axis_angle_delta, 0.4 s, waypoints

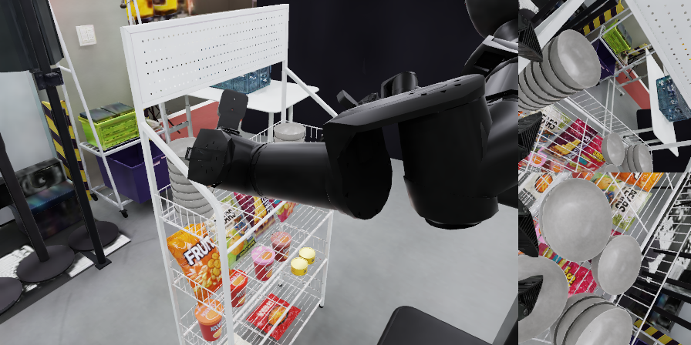R 511 -199 82, 66 29 -69, 55 -81 19, 34. L 528 342 258, 67 -59 -45, -74 -59 -32, 60. Camera 7 872 643, 51 -70 -50, -81 -59 0

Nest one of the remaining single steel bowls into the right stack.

right position: 0.1 -0.3 -3.7; rotation: 0.00 0.98 -0.19 0.1; gripper: 3.4
left position: 0.0 0.1 -0.1; rotation: 0.43 0.65 0.62 0.3; gripper: 6.0
